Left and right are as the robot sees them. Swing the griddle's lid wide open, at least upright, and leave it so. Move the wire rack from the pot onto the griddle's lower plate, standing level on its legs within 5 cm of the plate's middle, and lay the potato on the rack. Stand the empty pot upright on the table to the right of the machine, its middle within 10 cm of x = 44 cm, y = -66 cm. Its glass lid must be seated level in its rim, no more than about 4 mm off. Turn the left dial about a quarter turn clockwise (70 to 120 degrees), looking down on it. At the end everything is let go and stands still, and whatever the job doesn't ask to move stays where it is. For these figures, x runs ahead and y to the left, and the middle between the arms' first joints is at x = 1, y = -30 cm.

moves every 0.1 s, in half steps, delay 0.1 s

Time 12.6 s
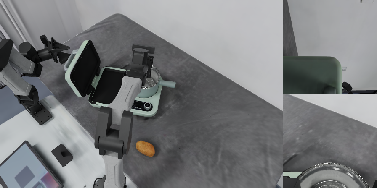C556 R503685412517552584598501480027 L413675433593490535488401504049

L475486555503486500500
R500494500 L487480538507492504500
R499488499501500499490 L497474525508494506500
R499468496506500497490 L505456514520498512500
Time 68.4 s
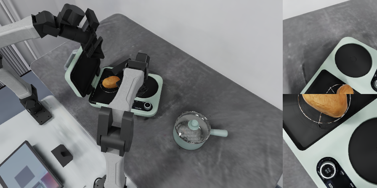C556 R491696378473591531576500565055 L455660416570565529539500408070

L500506497
L501506499
L501506499
L501506499
L501506499
L501506499
L501506499
L501506499
L501506499
R494510503 L500506500
R493520507 L500504500
R486542514 L500504500
R480566514 L500504500
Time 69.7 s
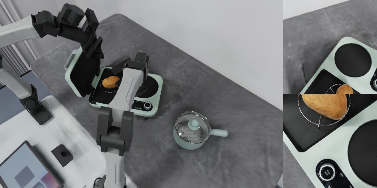C556 R490696379474591532575499566055 L455660415570565529538499408070

R477580505493502501500 L500504500
R479584495489504503500 L500504500
R485570493490504501500 L500504500
R492556491490504501500 L500504500
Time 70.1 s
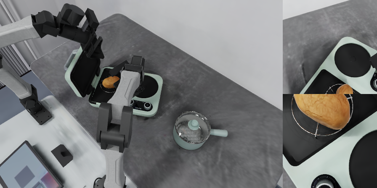C556 R487705384473590534575498567055 L455660415570565529538499408070

R495546489492504500500 L500504500
R496540490493504498500 L500504500
R497534486492504500500 L500504500
R500528483492504500500 L500504500
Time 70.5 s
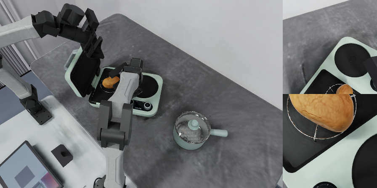C556 R486709385473590533575498566055 L455660415570565529538499408070

R502526482493504498500
R503522483494504500500
R502522482494504500500
R502520484494504500500
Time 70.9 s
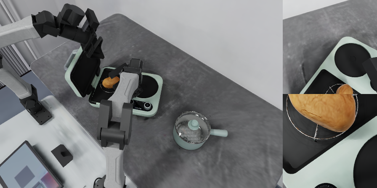C556 R485710385473591533575499566055 L455660415570565529538499408070

R503514486494504500460
R503506494499502499460
R501502496499502499460
R503502497500500500471
